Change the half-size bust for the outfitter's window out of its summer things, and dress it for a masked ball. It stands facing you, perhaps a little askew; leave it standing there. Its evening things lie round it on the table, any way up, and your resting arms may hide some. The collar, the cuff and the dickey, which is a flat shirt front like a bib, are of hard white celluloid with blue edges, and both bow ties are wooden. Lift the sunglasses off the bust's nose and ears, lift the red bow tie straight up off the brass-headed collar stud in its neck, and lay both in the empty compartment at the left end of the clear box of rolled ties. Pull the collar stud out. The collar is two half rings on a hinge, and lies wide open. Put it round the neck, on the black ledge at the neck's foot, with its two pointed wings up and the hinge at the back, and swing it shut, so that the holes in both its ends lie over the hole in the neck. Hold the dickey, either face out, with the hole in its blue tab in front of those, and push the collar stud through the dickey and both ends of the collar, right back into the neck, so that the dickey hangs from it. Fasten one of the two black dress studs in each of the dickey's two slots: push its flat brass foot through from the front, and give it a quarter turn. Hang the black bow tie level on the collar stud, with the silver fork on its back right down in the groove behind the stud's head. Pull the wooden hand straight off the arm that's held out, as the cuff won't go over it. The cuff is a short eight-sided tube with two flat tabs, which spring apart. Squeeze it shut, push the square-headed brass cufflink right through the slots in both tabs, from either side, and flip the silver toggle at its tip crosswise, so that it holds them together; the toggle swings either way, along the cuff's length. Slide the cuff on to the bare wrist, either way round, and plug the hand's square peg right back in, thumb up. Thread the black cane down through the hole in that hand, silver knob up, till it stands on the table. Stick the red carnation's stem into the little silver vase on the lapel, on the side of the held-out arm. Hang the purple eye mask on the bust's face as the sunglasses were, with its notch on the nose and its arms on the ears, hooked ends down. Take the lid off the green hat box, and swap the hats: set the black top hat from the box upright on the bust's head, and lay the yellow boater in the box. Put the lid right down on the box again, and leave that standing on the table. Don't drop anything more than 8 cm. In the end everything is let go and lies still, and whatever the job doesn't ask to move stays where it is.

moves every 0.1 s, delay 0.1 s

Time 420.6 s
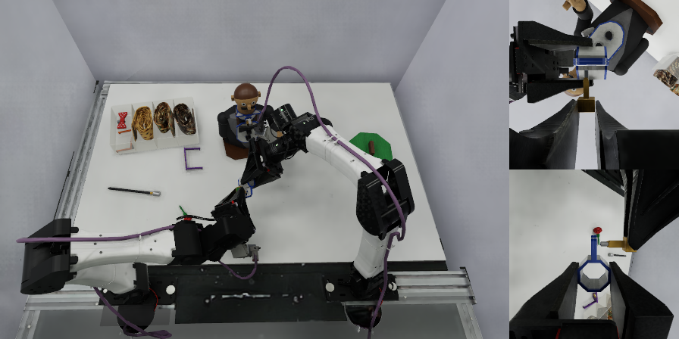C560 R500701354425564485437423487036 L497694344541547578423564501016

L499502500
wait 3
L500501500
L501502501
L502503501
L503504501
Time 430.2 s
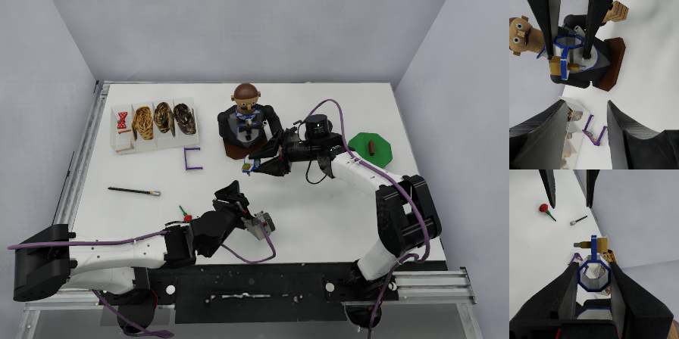C560 R504692366407534514473412539036 L497692347556515582539582458039

R500501502 L501505505491496471500
R500502502 L502504505491496471505
R500502502 L500504506491496472505
R500502502 L499503506491495472506
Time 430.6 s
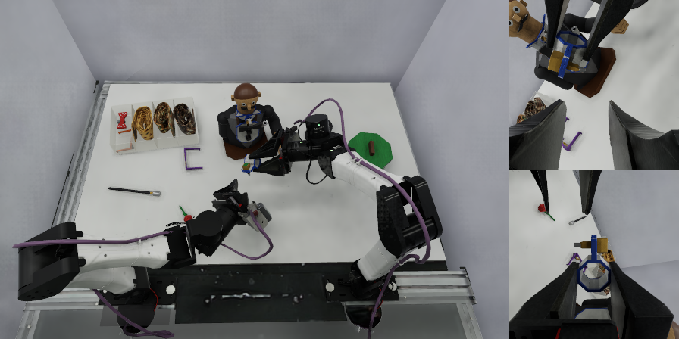C560 R504691366407534514473411538036 L498693348555508583560565454043

R500502501 L497503506492495473500
R500502501 L497503505492495474500
L496504505492495474500
L496503506491494473500
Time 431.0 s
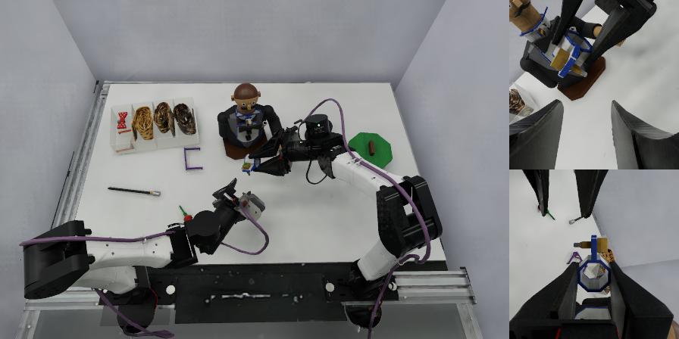C560 R505691366407534515473411538036 L499693349552502586576545453046

L496503507491494471500
L496504507490493471500
L495505507490493470500
L495505507490493470500
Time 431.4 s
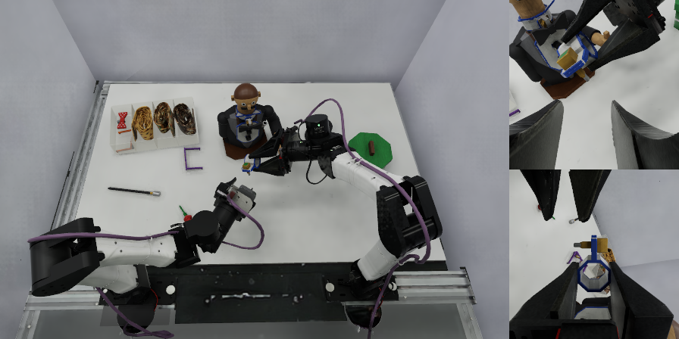C560 R505691366407534515473411538036 L499693350546497589587521455046

L494505507490493470500
L494505507490493470500
L493505506490493470500
L494506506490493471500
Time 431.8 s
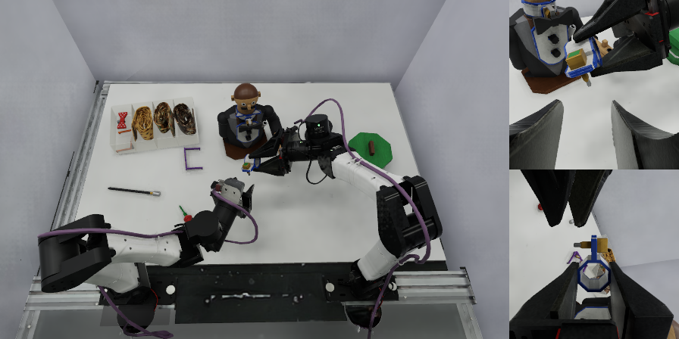C560 R505691366407534515473411538036 L500693352538494592592492461047

L494506506491494473500
L494506505493495479500
L494505505495496484500
L494505504497497490500
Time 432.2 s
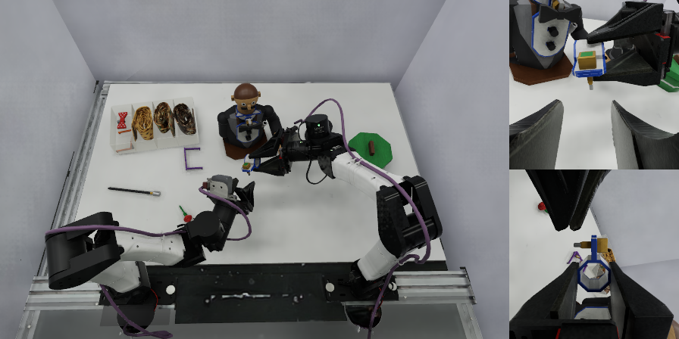C560 R505691366407534515473411538036 L499693353531494595589467468047

L495505503498498494500
L495506503
L496506502
L496506502
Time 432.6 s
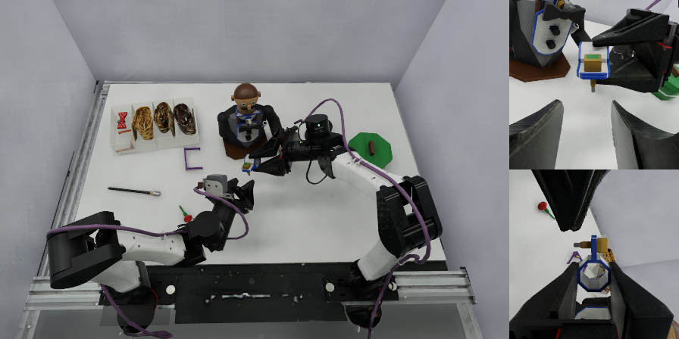C560 R505691366407534515473411538036 L499693353528493596587460471047

L496506502
L497506501
L498506500
L499505499
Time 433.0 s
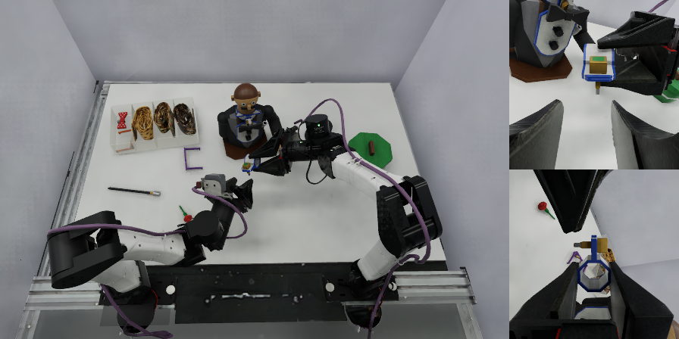C560 R505691366407534515473411538036 L498694354527493596587459473047

L500503499
hold
hold
hold
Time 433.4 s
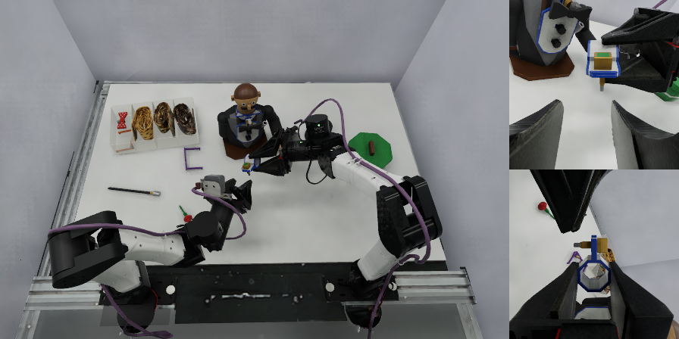C560 R505691366407534515473412538036 L497695354527494596587459473047

hold
hold
hold
hold
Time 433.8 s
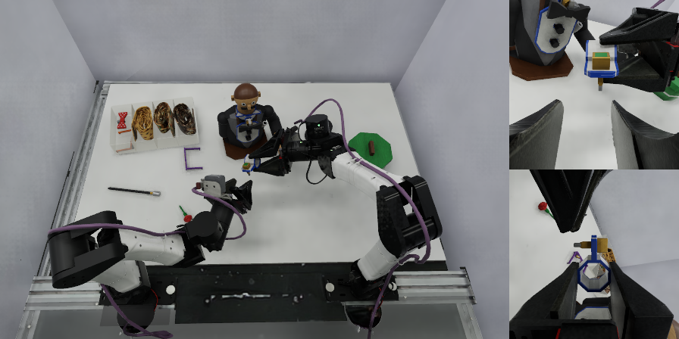C560 R505692366407535515473412538036 L498695354528494596587459472047

L502500503
L503500506500501501500
L503500508
L504498510
L505497507
L507496507
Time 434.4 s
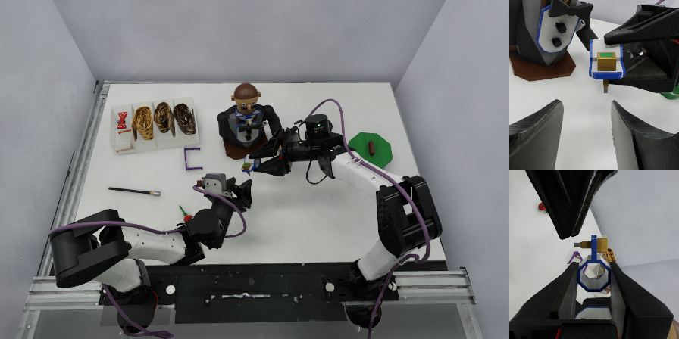C560 R505692366407535515473412538036 L497697356528495596588461472047

L508493508
L507490507
L506488506501500496500
L505488503501501496500
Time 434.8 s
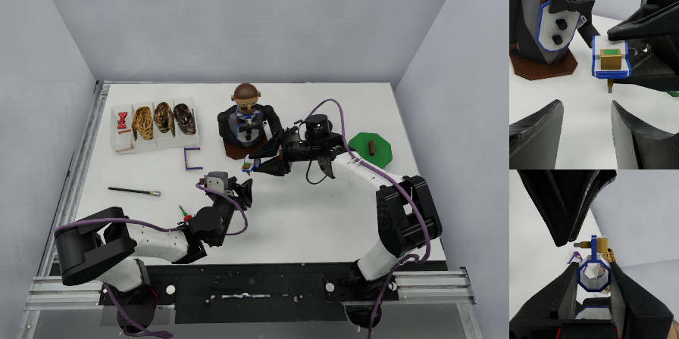C560 R505692366407535515473412538036 L498698357529496596588463472047

L505489503501500496500
L504489503501500497500
L504489503501500497500
L503490503501500497500
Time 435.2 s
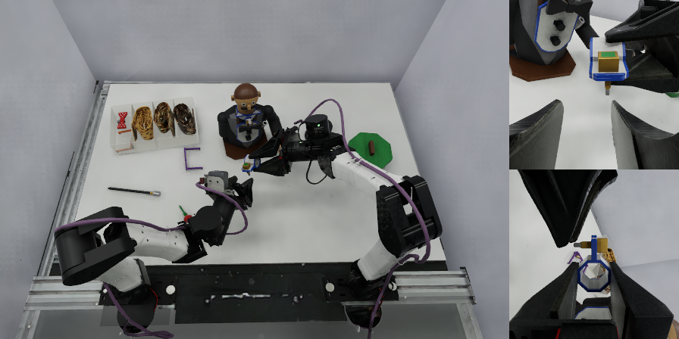C560 R505692366407535515473412538036 L499697358530495595588462471047

L502494502
L500497500
hold
hold
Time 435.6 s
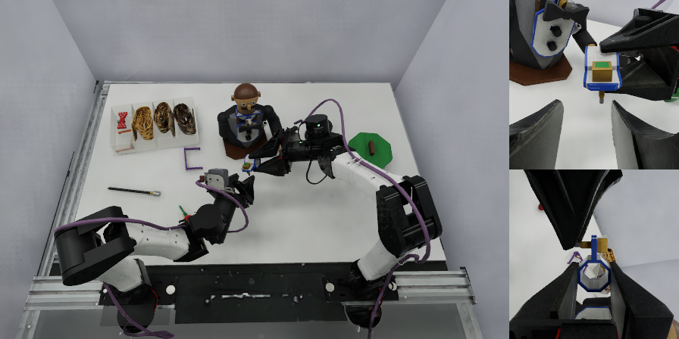C560 R505692366407535515473412538036 L499696358529494595587460471047

hold
L500499500500500500480
L500499500500500500480
L500498500500500500485
hold
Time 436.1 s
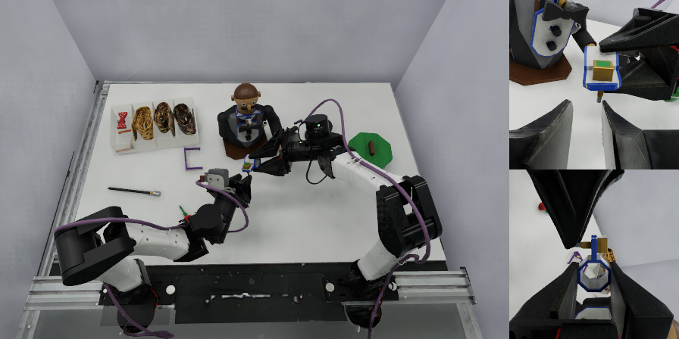C560 R505692366407535515473412538036 L499695358530494595587460471028

hold
hold
hold
L500501500500499500485
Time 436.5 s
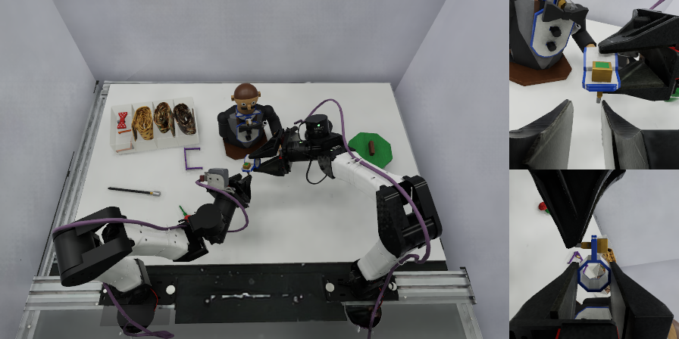C560 R505692366407535515473412538036 L499695358530494595587460470027

L500501500500499500485
L500501500500499500489
L498503500
L498503500
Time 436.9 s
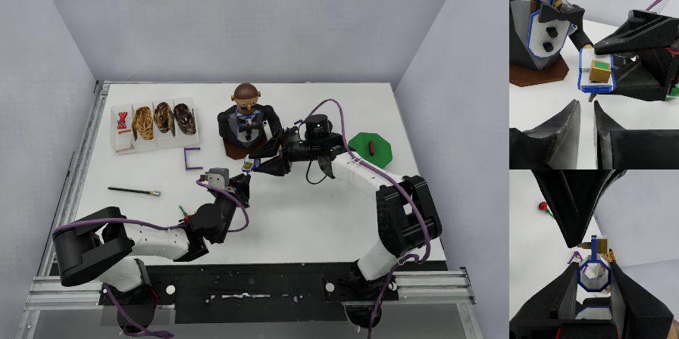C560 R505692366407535515473412539036 L500695358531494595586460469013

L498503500
L498502500
L497502501
L498502501
L499502500
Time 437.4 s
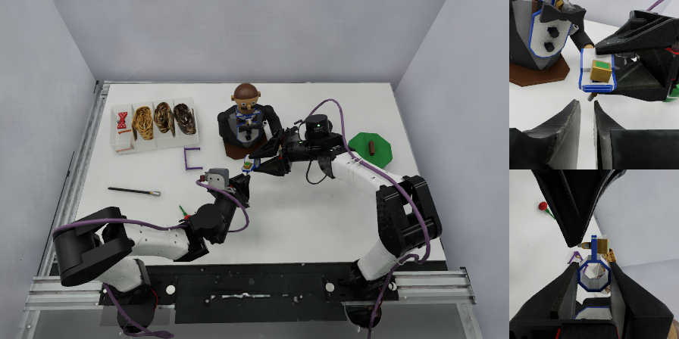C560 R505692366407535515473412539036 L500695358530494595587460470013

L499502500
hold
hold
L502500499
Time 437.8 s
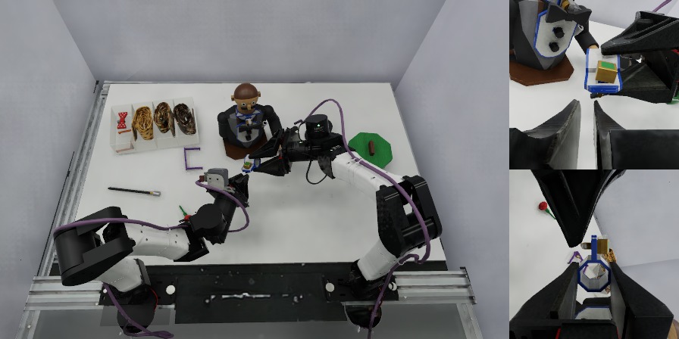C560 R505692366407535515473412539036 L499695358528494596587460472013

L503500499
L503501499
L502501499
L502501499
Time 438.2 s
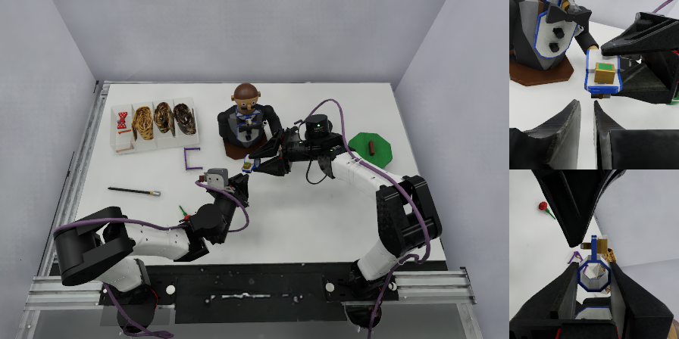C560 R505692366407535515473412539036 L499695358528494596587460472013

L502501499
hold
L500500500
L499499500
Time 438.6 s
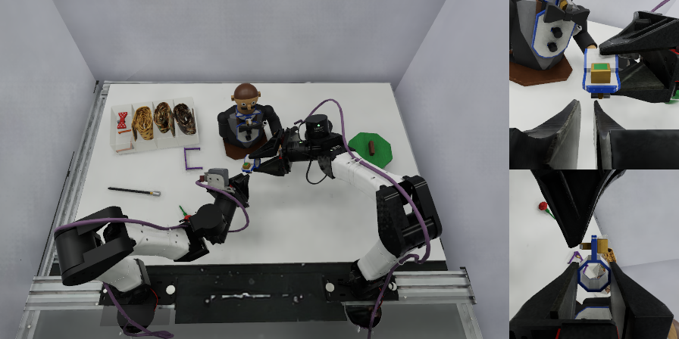C560 R505692366407535515473412539036 L499695358529494596587460472013

L498498501
L497497501
L497497502
L496498502
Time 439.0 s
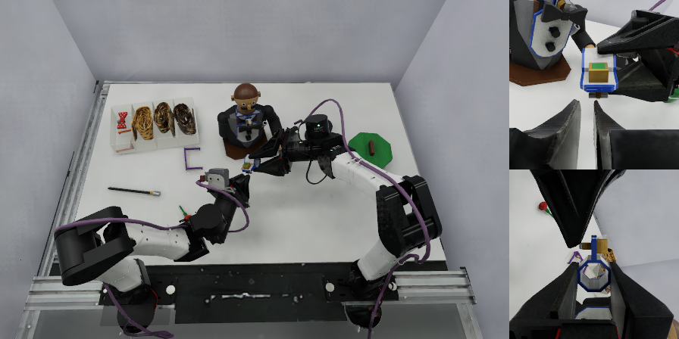C560 R505692366407535515473412539036 L500695358530494595587460471013

L496498502
L496498501
L496498501
L496497501
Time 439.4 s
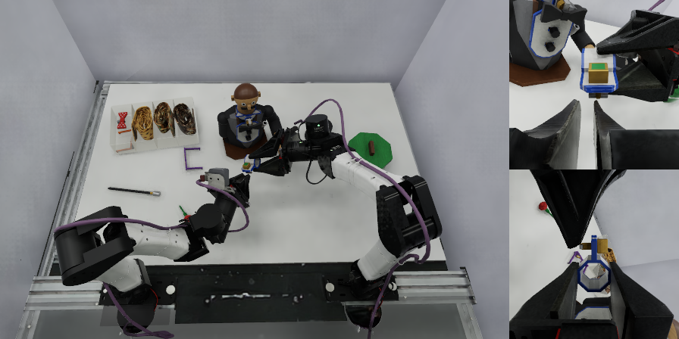C560 R505692366407535515473412539036 L500695358530494595587460470013

L497498501
L498499501
hold
hold
